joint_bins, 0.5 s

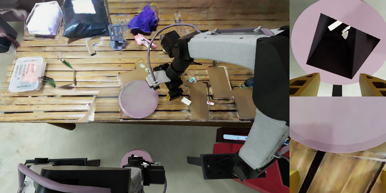R joints 27 120 79 -49 -19 -87, 311 -88 485, -15 30 -94, 91 41 -1, 93. L joints -94 131 47 -9 0 -3, -14 41 326, 1 4 -100, -100 0 -1, 46. Camera 49 1 1037, 37 -2 -93, -3 -100 1

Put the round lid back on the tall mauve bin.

128 128 128 128 128 128 254 149 80 112 103 128 138 147
